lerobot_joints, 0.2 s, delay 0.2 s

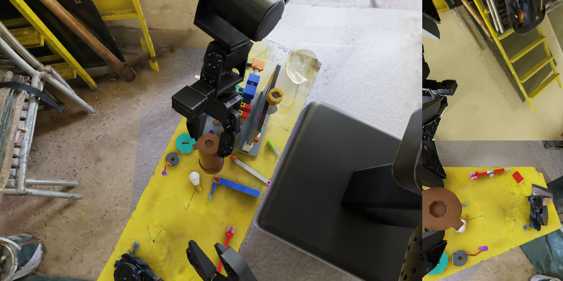R joints -77 -16 82 -91 -78 60 11, 374 157 205, -12 59 -80, 95 -17 -26, 58. L joints 10 102 -65 -128 148 -48 -84, 302 339 337, 81 -51 28, -47 -28 84, 82. Camera 314 268 913, 9 -18 -98, -90 -44 0
{"right_j1.pos": -77.4, "right_j2.pos": -15.6, "right_j3.pos": 82.0, "right_j4.pos": -90.7, "right_j5.pos": -78.3, "right_j6.pos": 59.6, "right_j7.pos": 11.4, "right_grip.pos": 70, "left_j1.pos": 9.7, "left_j2.pos": 101.6, "left_j3.pos": -64.9, "left_j4.pos": -127.8, "left_j5.pos": 148.0, "left_j6.pos": -48.2, "left_j7.pos": -84.2, "left_grip.pos": 100}

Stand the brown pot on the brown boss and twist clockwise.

{"right_j1.pos": -72.3, "right_j2.pos": -22.3, "right_j3.pos": 76.1, "right_j4.pos": -91.1, "right_j5.pos": -84.6, "right_j6.pos": 53.5, "right_j7.pos": 17.8, "right_grip.pos": 20, "left_j1.pos": 9.7, "left_j2.pos": 101.6, "left_j3.pos": -64.9, "left_j4.pos": -127.8, "left_j5.pos": 148.0, "left_j6.pos": -48.2, "left_j7.pos": -84.2, "left_grip.pos": 100}
